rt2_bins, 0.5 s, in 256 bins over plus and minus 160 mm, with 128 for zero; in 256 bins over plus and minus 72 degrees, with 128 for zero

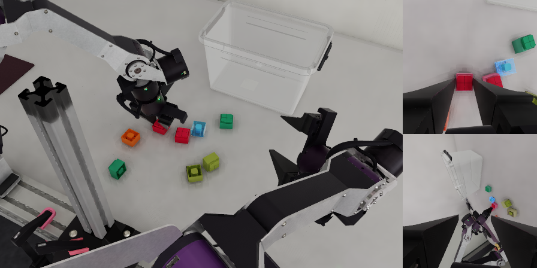R 251 -232 203, 56 76 -34, -52 1 -85, 67. L 313 69 23, 25 -1 -97, 0 -100 1, 33. Camera -206 -311 735, 57 30 -76, 46 -89 0

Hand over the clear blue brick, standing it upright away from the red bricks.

0 128 128 128 128 128 128 61 128 127 130 129 128 128 121
